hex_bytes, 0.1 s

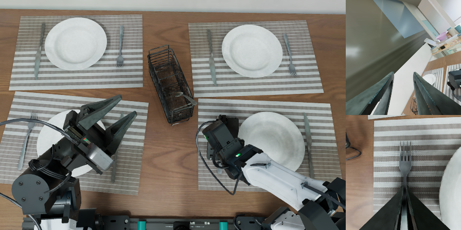R 170 887 225, 2 88 47, 100 2 -6, 6. L -78 493 185, 77 -32 54, 60 64 -48, 39. Camera 907, 2 94 34, 100 -2 0

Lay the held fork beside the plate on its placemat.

7FF7F87F480980C804FFF8027FB802800800800911
